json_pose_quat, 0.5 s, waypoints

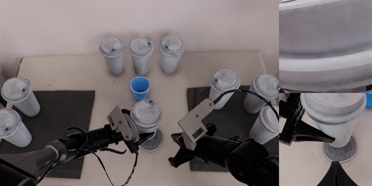R 244 -92 203, 50 50 -71, 65 -75 -8, 0. L 327 -11 111, 38 -85 -36, -91 -41 0, 69. Camera -2 -14 848, 52 2 -86, -1 -100 -3
{"right": {"position": [0.244, -0.092, 0.203], "rotation": [0.167, -0.871, -0.309, -0.344], "gripper": 0.000}, "left": {"position": [0.327, -0.011, 0.111], "rotation": [0.308, 0.692, -0.448, 0.474], "gripper": 0.069}}

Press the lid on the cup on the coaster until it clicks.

{"right": {"position": [0.297, -0.049, 0.211], "rotation": [0.193, -0.884, -0.294, -0.308]}, "left": {"position": [0.325, -0.020, 0.084], "rotation": [0.313, 0.696, -0.447, 0.466], "gripper": 0.064}}
